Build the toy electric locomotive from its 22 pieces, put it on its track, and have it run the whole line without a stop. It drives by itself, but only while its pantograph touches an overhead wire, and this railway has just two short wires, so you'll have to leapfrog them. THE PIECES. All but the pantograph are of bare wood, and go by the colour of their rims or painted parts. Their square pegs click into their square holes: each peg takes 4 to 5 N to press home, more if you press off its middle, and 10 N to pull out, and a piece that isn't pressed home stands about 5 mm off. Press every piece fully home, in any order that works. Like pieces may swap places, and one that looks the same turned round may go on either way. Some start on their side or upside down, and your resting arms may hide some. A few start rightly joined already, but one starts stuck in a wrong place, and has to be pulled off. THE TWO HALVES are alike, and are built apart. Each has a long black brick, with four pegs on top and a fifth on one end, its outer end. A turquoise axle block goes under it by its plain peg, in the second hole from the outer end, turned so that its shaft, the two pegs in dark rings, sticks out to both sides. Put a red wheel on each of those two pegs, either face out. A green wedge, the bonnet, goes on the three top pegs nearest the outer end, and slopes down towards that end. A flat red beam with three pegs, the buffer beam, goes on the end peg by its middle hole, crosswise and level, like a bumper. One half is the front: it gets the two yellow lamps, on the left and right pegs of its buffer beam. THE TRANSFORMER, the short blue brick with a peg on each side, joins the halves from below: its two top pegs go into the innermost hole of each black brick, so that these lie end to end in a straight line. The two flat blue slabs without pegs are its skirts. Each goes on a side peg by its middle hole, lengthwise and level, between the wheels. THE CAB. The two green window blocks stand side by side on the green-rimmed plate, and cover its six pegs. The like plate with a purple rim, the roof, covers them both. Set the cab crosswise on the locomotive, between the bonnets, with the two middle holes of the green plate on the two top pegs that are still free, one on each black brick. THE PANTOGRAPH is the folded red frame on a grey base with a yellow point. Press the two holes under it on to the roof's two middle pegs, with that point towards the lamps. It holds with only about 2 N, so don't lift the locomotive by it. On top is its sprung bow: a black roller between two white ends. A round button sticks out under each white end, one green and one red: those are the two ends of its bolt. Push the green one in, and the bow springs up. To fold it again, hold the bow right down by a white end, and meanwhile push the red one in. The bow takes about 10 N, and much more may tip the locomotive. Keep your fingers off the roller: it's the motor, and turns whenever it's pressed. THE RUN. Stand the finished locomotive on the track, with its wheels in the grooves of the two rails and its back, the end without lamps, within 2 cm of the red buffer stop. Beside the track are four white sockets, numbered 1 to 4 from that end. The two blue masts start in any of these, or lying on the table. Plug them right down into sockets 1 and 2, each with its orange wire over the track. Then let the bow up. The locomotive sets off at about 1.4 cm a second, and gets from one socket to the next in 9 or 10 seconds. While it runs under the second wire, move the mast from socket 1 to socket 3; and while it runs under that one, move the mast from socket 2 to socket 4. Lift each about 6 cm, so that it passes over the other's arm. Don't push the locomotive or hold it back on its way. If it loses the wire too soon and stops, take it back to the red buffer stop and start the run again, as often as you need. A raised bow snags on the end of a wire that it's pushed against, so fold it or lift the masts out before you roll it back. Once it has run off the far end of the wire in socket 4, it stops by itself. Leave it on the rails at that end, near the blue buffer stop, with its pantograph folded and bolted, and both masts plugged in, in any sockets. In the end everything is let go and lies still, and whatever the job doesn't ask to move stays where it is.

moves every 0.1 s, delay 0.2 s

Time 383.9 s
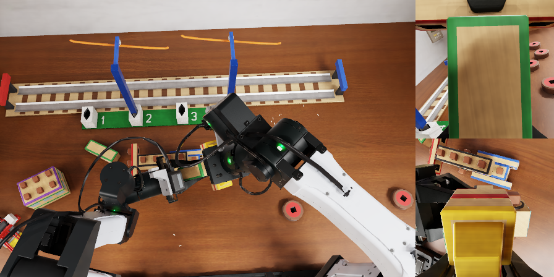C569 R504668304464592518589528536030 L498683307596503529527530408031

R502503498 L501503497
R502502498 L501503497
R502502499 L501503497
R502502499 L501503497
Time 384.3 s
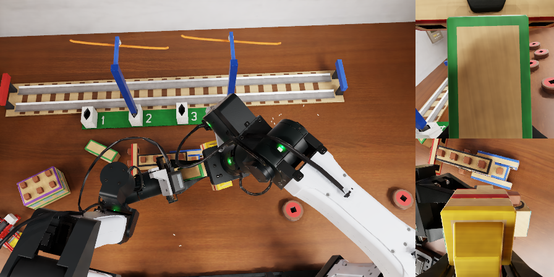C569 R504668303464591519589528535030 L498683307596503529527530408031

R502502499 L501503497
R502499499 L500504498498500500490
R503496499500501501490 L499506499497499501490
R503493499 L499507499496499501490
R503493499 L499507499496499501490
R503490499502501502490 L497509500495498501490
